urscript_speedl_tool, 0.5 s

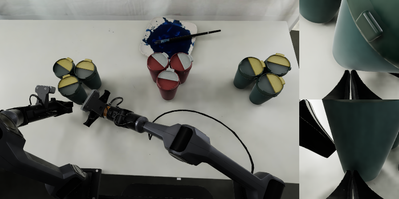R -336 809 331, -83 34 43, 46 0 89, 0. L -401 799 325, 41 77 49, 91 -32 -26, 0. Camera 843, -8 92 39, 100 8 0

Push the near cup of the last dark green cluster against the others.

speedl(in_tool([0.008, 0.008, -0.129, -0.02, -0.15, 0.03]), a=5) # right
rq_move(255) # right
speedl(in_tool([-0.003, 0.075, -0.090, 0.30, -0.11, 0.02]), a=5) # left
rq_move(255) # left
